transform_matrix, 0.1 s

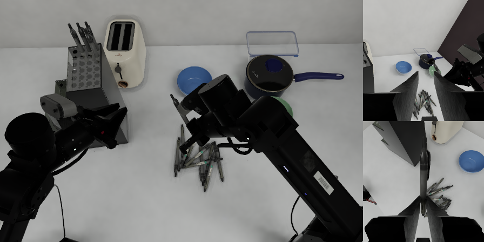R 287 -19 287, 33 48 -82, 70 -70 -13, 10. L 286 137 381, 70 -67 -24, -56 -73 39, 25. Camera 0 0 902, 44 1 -90, 0 -100 -1
right matrix: 0.638 0.697 0.326 0.287 0.527 -0.704 0.475 -0.019 0.561 -0.132 -0.817 0.287; gripper: 0.010
left matrix: 0.436 -0.560 0.705 0.286 0.146 -0.729 -0.669 0.137 0.888 0.395 -0.236 0.381; gripper: 0.025

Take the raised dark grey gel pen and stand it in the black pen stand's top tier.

right matrix: 0.523 0.779 0.347 0.290 0.570 -0.622 0.537 -0.015 0.634 -0.083 -0.769 0.309; gripper: 0.000
left matrix: 0.502 -0.505 0.702 0.275 0.240 -0.699 -0.674 0.108 0.831 0.507 -0.230 0.372; gripper: 0.026
